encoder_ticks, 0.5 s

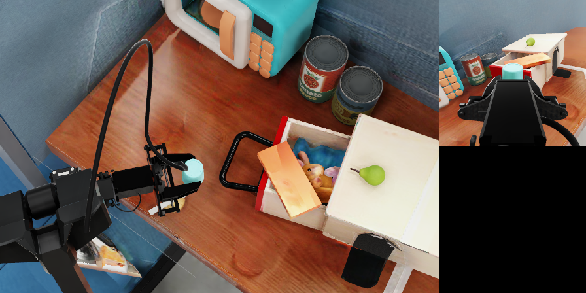R joints 59 19 49 97 -86 -13, 241 97 135, 80 -59 -10, -60 -79 -16, 30. Camera 28 -131 915, 32 26 -91, 63 -77 0
2714,2266,2605,3150,1068,1903,30

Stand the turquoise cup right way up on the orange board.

2605,2126,2739,2928,1206,1908,23
